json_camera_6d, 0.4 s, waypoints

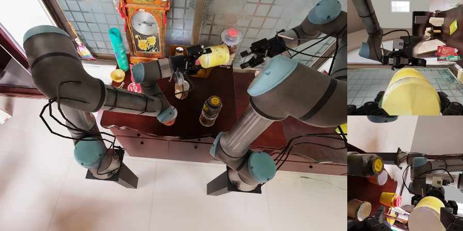R 288 -231 785, -90 38 21, -32 -27 -91, 87. L 147 -242 772, 95 -25 16, -3 46 89, 82. Camera 957, 2 -46 -89
{"right": {"position": [0.288, -0.231, 0.785], "rotation": [0.285, 0.887, -0.364, -0.321, -0.270, -0.908], "gripper": 0.087}, "left": {"position": [0.147, -0.242, 0.772], "rotation": [0.299, 0.852, -0.431, -0.027, 0.458, 0.888], "gripper": 0.082}}

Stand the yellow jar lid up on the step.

{"right": {"position": [0.259, -0.274, 0.792], "rotation": [0.302, 0.851, -0.429, 0.012, -0.454, -0.891], "gripper": 0.087}, "left": {"position": [0.147, -0.242, 0.772], "rotation": [0.299, 0.852, -0.431, -0.026, 0.458, 0.888], "gripper": 0.043}}
